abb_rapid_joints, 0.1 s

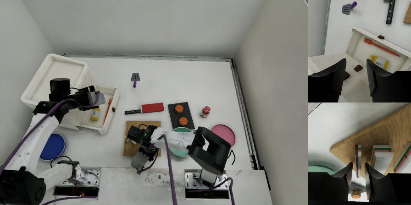R joints 65 101 59 -46 0 -85, 156 -50 38, 0 1 -100, 50 86 1, 23. L joints -2 67 56 -35 31 71, 327 231 219, 57 -55 -61, -81 -25 -53, 42. Camera -89 -42 963, 47 0 -88, 3 -100 2
T_ROB_R: MoveAbsJ [65.4,101.0,59.2,-46.4,-0.2,-84.7], vmax, fine, tool0;
T_ROB_R: g_MoveTo 23.4;
T_ROB_L: MoveAbsJ [-2.4,67.4,56.3,-35.0,31.4,71.1], vmax, fine, tool0;
T_ROB_L: g_MoveTo 41.7;

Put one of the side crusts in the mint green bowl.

T_ROB_R: MoveAbsJ [65.4,101.0,59.2,-46.4,-0.1,-84.7], vmax, fine, tool0;
T_ROB_R: g_MoveTo 18.5;
T_ROB_L: g_MoveTo 42.0;
